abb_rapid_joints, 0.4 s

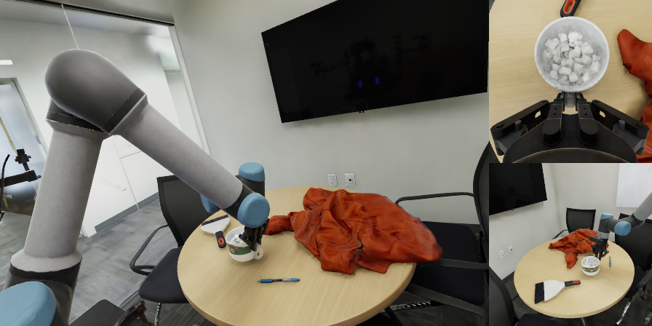R joints -207 -59 115 -143 -75 -104, 560 -65 81, 8 24 -97, 97 -24 2, 16. Camera -19 -514 561, 79 56 -25, 52 -82 -23
MoveAbsJ [-207.1,-59.4,115.1,-143.4,-75.1,-103.8], vmax, fine, tool0;
g_MoveTo 16.2;

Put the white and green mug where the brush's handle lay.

MoveAbsJ [-206.8,-61.8,116.9,-143.4,-75.0,-103.4], vmax, fine, tool0;
g_MoveTo 0.0;
